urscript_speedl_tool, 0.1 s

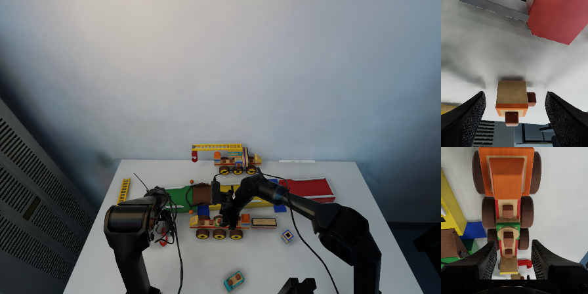R -2 761 380, -42 90 -4, 0 -5 -100, 40. L -319 849 365, -48 86 -18, 34 0 -94, 72. Camera 872, -1 72 70, 100 1 0

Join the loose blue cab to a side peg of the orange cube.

speedl(in_tool([0.001, -0.003, 0.003, 0.00, 0.00, 0.00]), a=5) # right
rq_move(155) # right
speedl(in_tool([0.000, 0.000, 0.000, -0.04, 0.02, 0.00]), a=5) # left
rq_move(172) # left
